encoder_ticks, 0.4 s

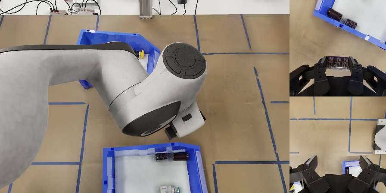R joints 0 -42 -1 -147 -1 103 45, 325 -375 385, -3 0 -100, -100 0 3, 85. L joints -27 10 -25 -127 9 136 49, 343 -60 201, 3 1 -100, -47 89 -1, 43. Camera 155 -1 794, 40 0 -92, -1 -100 0
2050,1573,2040,380,2040,3225,2556,85,1738,2163,1765,607,2149,3596,2606,43

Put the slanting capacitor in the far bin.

2050,1573,2040,380,2040,3225,2556,85,1793,2262,1841,757,2132,3533,2573,3
